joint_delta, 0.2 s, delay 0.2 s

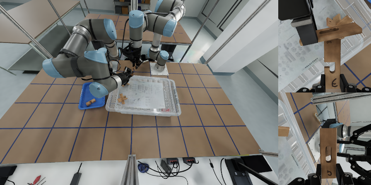R joints 99 -57 52 -30 -56 -248, 451 -17 370, -76 45 -46, -39 23 89, 28. L joints -120 -90 -88 -92 90 11, 362 15 363, 0 0 -100, -66 -75 0, 28. Camera 870 7 819, -49 7 -87, 2 100 6

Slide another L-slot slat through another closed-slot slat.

R501493527479501501472 L500500500500500500472
